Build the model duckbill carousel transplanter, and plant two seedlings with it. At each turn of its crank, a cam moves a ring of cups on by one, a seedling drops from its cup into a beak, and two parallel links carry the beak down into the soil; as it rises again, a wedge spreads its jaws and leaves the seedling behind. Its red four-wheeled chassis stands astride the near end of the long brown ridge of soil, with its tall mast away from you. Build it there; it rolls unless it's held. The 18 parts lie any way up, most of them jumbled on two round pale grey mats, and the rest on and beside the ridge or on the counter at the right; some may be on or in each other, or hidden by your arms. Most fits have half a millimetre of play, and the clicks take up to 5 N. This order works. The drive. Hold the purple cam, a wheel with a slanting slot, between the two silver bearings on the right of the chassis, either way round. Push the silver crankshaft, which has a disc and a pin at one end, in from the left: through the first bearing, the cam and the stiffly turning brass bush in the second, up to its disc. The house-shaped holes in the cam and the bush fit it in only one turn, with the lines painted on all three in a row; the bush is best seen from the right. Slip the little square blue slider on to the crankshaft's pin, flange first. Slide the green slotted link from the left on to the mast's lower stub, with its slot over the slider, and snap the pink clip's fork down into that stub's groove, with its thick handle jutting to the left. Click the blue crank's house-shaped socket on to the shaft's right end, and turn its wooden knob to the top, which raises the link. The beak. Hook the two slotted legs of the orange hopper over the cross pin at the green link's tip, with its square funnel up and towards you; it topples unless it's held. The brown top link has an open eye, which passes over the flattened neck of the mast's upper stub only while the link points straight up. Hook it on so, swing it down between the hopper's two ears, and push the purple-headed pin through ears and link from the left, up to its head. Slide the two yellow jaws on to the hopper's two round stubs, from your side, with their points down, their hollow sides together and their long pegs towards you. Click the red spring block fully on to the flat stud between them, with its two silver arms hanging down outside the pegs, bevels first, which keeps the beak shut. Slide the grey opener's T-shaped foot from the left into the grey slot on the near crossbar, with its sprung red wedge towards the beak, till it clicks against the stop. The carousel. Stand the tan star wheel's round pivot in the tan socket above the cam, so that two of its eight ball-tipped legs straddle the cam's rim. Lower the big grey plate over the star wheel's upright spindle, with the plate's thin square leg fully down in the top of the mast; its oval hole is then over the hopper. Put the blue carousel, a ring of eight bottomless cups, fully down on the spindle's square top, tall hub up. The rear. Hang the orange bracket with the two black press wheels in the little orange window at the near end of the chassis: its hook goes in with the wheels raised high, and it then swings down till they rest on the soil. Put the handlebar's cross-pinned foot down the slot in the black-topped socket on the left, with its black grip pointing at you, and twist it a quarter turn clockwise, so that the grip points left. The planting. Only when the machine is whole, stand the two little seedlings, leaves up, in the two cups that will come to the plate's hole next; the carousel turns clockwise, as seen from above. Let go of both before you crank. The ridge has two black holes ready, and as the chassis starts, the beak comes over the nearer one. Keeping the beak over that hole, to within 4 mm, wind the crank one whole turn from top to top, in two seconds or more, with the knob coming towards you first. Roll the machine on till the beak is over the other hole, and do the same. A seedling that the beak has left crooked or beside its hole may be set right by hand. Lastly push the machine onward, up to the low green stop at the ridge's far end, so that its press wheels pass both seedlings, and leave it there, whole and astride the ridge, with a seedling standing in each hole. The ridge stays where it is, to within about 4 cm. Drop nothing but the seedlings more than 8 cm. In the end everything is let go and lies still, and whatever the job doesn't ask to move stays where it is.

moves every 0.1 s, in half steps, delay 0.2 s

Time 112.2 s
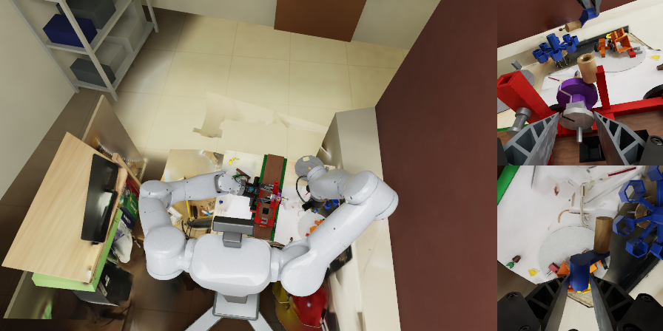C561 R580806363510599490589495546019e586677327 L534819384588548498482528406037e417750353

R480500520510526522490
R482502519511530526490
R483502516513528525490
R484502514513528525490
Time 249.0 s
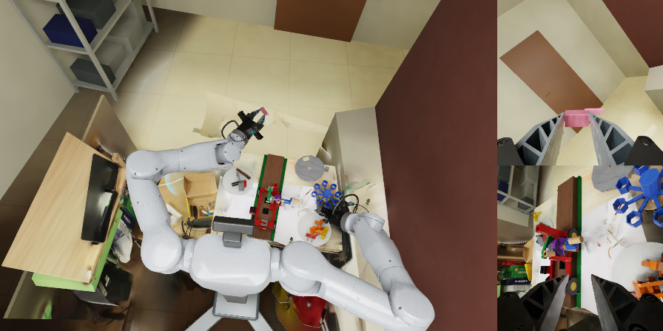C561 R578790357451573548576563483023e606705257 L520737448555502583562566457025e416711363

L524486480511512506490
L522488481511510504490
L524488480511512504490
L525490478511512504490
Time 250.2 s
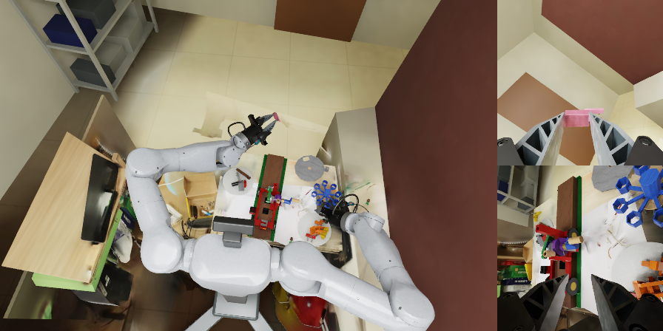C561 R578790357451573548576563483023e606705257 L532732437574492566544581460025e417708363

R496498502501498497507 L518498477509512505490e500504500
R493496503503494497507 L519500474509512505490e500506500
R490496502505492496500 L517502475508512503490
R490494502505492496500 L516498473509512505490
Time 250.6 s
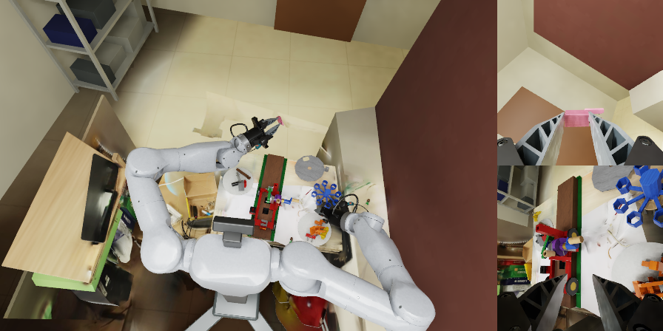C561 R577790357451573548577562484028e606704258 L535732432580491559537585463025e418707363

R491494504505492498500 L515502476509512505490
R489494505507490497500 L516500473509512505490
R485494507508488494500 L515506474510512507490
R483494506508488494500 L515504474510512507490
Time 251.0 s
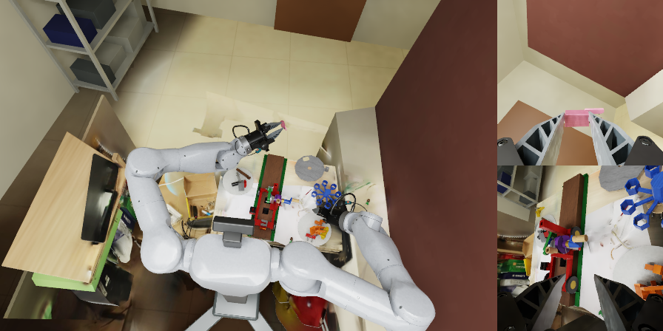C561 R575789357450573547579560491030e606704258 L538733427585491552531589465025e418707363

R484494507508488494500 L515506474509512505490
R485494507506488495500 L515504474509512505490
R484492507506488495500 L512508473507512506490
R483494506508488494500 L510508474507512506490
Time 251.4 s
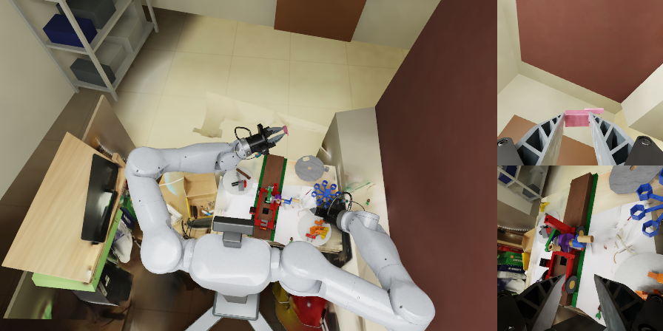C561 R573789358450573547582557500030e606705259 L541734421590491544524592469025e418706363

R483494506508486494500 L510510474509512505490
R483494506508486494500 L512510473509512505490
R483492506508488494500 L510510474507512506490
R488494503505492496500 L508504483506508504490
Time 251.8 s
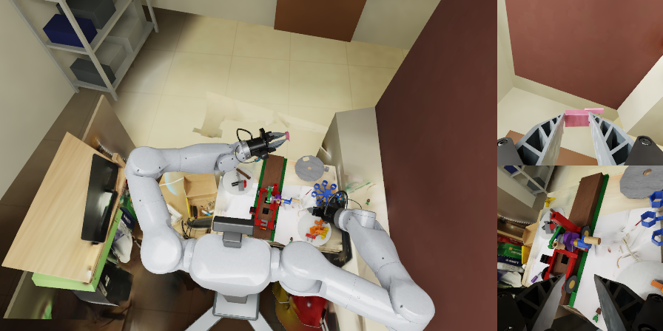C561 R570788358449573546584553511030e607705260 L543737416593493535518594472025e418706363

R488494503505492498500 L506506484506506504490
R486494504506488495500 L507510477507510506490
R483494506506488495500 L507512473507512506490
R483494506506488495500 L507512473507512506490
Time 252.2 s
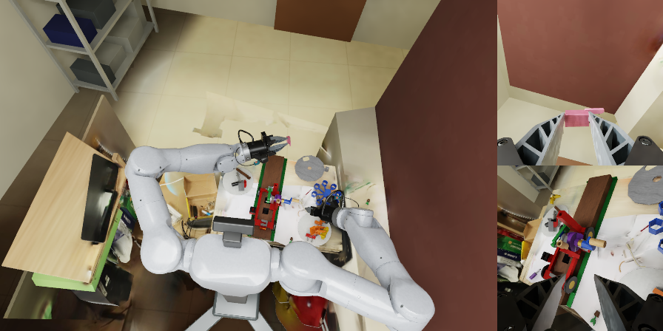C561 R568787359448573545585549518030e607706260 L544739412595495529513596476025e419705363

R483494506508488494500 L507512473509512505490
R486494504507490497500 L506508480506508504490
R486494504505490498500 L503510483504508505490
R487494506506490495500 L504514479507510506490
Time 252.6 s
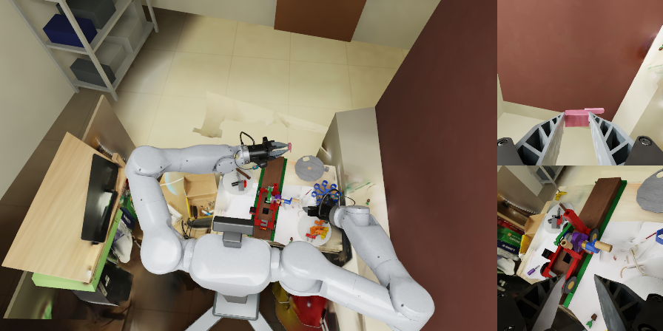C561 R565787360448573544585545527030e607706261 L545742407598497521507598480025e419705363

R485494505506488495500 L503516477507510506490
R484494503506488495500 L503516477507510506490
R485494505506488495500 L504514474507512506490
R485494505507490497500 L504512479506510504490
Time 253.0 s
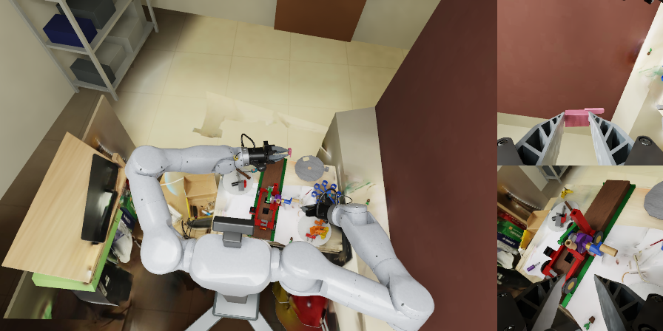C561 R563786360447573543585540535030e608707262 L545745402599501515502599484025e420705363

R485494505507490497500 L501512482506508504490e498508501
R484494503506488495500 L500516480507510506490
R485494505506488495500 L497518479507510506490
R485494505507488497500 L498518481507510506490
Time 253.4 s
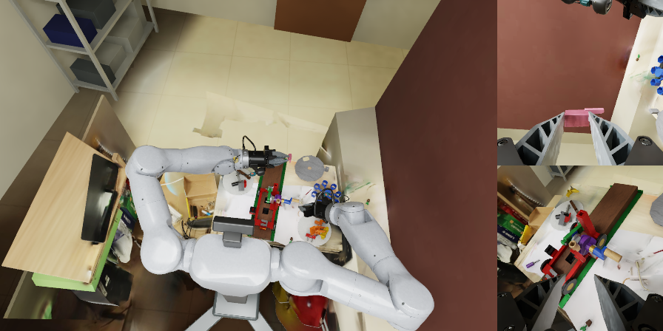C561 R560785361447573542583536542030e608707263 L545749398600504507497599488025e420705363

R484494503507488497500 L497518479504510505490
R484494503506490495500 L500518480504510505490
R488496503504494498500 L501512487503506503490
R490496502504492498500 L499512487503506503490
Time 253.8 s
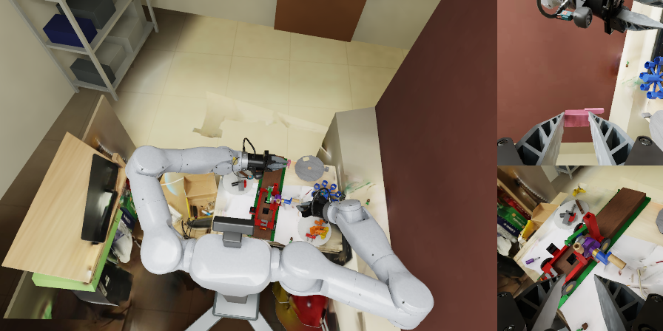C561 R558785361446573541581531550030e609708265 L545753393600508500492599493025e420705363

R488496503505490496500 L496516482506508504490
R487494506506490495500 L497520479507508506490
R485494505506488495500 L497520479505510506490
R484494503506488495500 L496520477505510506490
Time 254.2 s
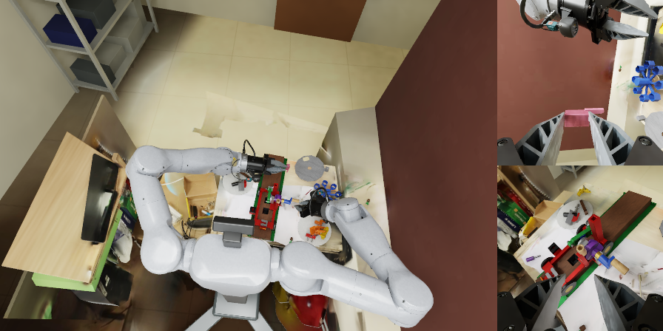C561 R556784362446574541579528555030e609708266 L544756391599511497489599496025e420705363

R484494503507490497500 L496520482507510506490
R487496501505492498500 L499514487504508505490
R487496501504492498500 L499514487503506503490
R486494502505490496500 L495518485504508505490
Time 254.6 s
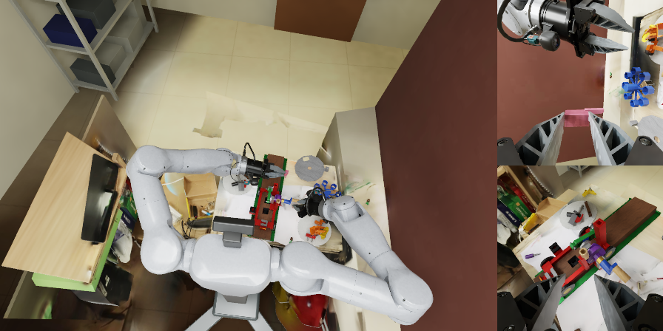C561 R554784363446574540576522562030e610709267 L543761386598516490484599502025e421705364

R486494502506488495500 L492522482505508506490
R486496502505488498500 L493522484505508506490
R486496502505490498500 L494520483504510505490
R486496504505490496500 L494520481504510505490
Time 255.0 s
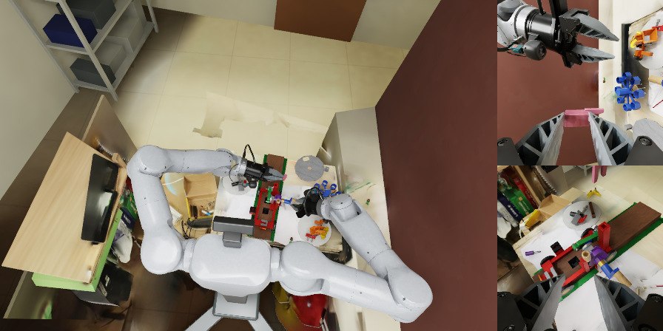C561 R551783363446574539572517567030e610709268 L541765384597520485480598506025e422705364

R486496504505492496500 L494518487504508505490
R486496502505492498500 L493520485504508505490
R487496501505490496500 L493522485504508505490
R487494501505490496500 L491524484505508506490
